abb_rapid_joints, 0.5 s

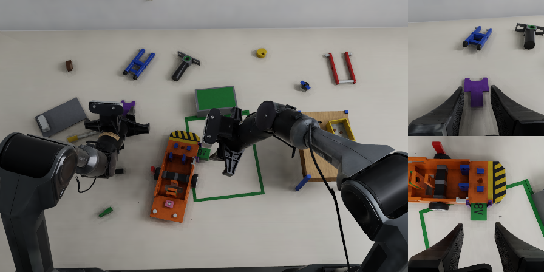R joints 28 111 -64 40 37 -82, 316 -35 67, 8 48 -87, 99 -17 -1, 43. L joints -16 127 -41 -10 -48 0, 448 208 24, 87 -9 -49, -10 -99 0, 37. Camera 3 3 850, 41 -1 -91, -2 -100 0
T_ROB_R: MoveAbsJ [28.0,111.2,-64.3,39.7,37.4,-82.0], vmax, fine, tool0;
T_ROB_R: g_MoveTo 43.4;
T_ROB_L: MoveAbsJ [-15.5,127.3,-41.4,-10.1,-48.2,0.4], vmax, fine, tool0;
T_ROB_L: g_MoveTo 37.0;

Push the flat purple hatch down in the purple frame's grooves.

T_ROB_R: g_MoveTo 43.5;
T_ROB_L: MoveAbsJ [-15.7,128.5,-41.4,-10.6,-48.1,0.9], vmax, fine, tool0;
T_ROB_L: g_MoveTo 25.3;
